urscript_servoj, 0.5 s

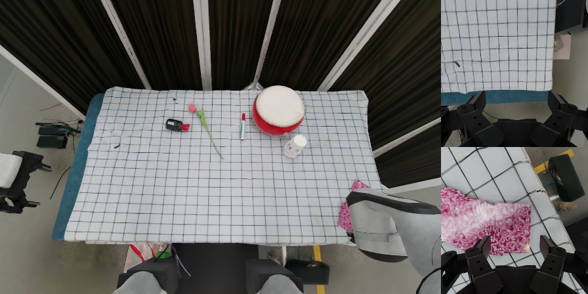R joints -20 9 -22 -159 46 174 -15, 248 -550 49, 11 -7 -99, -88 46 -13, 66. L joints 10 -30 22 -144 11 114 70, 324 469 322, -1 -1 -100, -100 2 1, 85. Camera 234 -16 877, 37 -1 -93, 2 -100 2
servoj([-0.3415, 0.1578, -0.3818, -2.7820, 0.8113, 3.0314, -0.2553]) # right
rq_move(58) # right
servoj([0.1806, -0.5276, 0.3810, -2.5074, 0.1974, 1.9910, 1.2266]) # left
rq_move(0) # left

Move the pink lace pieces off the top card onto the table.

servoj([-0.3918, 0.1953, -0.3415, -2.7462, 0.8797, 3.0236, -0.3308]) # right
rq_move(57) # right
